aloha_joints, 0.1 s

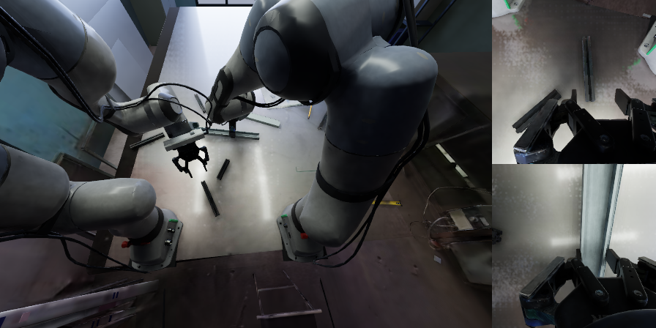R joints 44 21 -13 -131 9 151 116, 459 -15 35, 1 1 -100, 100 -2 1, 45. L joints 6 -7 -24 -159 -32 118 -18, 196 130 92, -58 -27 -77, -42 91 0, 61. Camera -108 -42 704, 49 -5 -87, -4 -100 3
[0.107, -0.115, -0.412, -2.779, -0.550, 2.054, -0.310, 0.70, 0.772, 0.365, -0.222, -2.284, 0.161, 2.642, 2.016, 0.51]

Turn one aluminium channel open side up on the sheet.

[0.109, -0.113, -0.411, -2.777, -0.551, 2.050, -0.309, 0.69, 0.768, 0.411, -0.216, -2.244, 0.156, 2.633, 2.008, 0.05]
